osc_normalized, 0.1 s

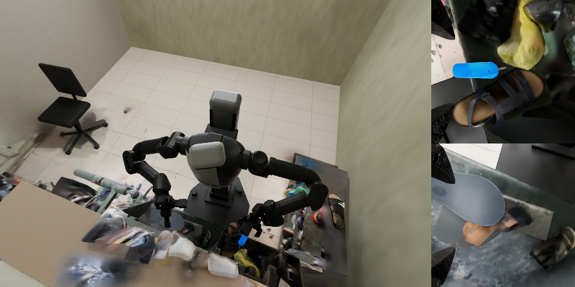R 284 -215 149, 12 6 -99, 94 31 13, 92. L 218 270 107, 23 -9 -97, -37 -93 0, 92. Camera 607 169 1533, -57 -16 -81, -26 96 0

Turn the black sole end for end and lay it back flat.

[-0.001, -0.021, -0.021, -0.007, -0.003, -0.022, -1.00, 0.000, 0.000, 0.000, 0.000, 0.000, 0.000, -1.00]
